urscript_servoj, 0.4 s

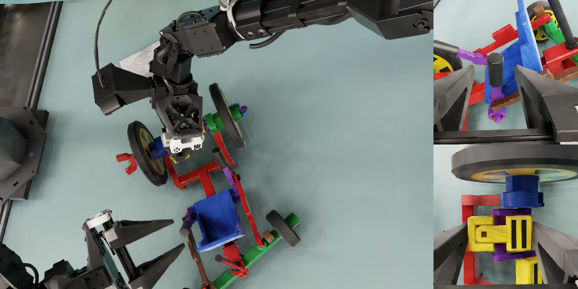R joints -9 29 -6 33 54 -50, -1 67 84, -38 32 -87, 88 43 -22, 50. L joints -48 26 26 -89 -75 69, -159 46 108, 55 -81 -21, -77 -38 -51, 34. Camera -244 -205 707, 34 29 -89, 10 -96 -27
servoj([-0.1628, 0.5111, -0.0989, 0.5714, 0.9487, -0.8756]) # right
rq_move(64) # right
servoj([-0.8296, 0.4603, 0.4572, -1.5524, -1.3143, 1.1976]) # left
rq_move(128) # left

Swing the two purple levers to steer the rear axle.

rq_move(108) # right
servoj([-0.7979, 0.4745, 0.4468, -1.5240, -1.2927, 1.1943]) # left
rq_move(125) # left
